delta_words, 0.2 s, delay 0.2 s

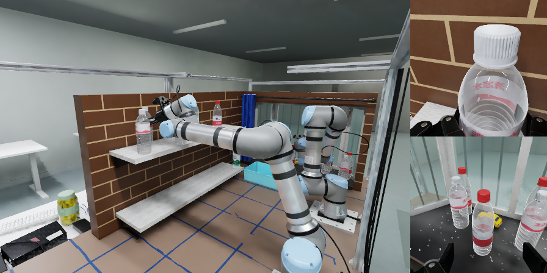R 764 510 1739, 21 42 88, 97 0 -23, 87. L -326 199 1139, -84 42 35, 39 0 92, 66. Camera 774, 0 22 97, 100 0 0

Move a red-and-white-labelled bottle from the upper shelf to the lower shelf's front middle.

R tipaway 0 close 1 L right 10 up 15 near 4 tipaway 0 close 40
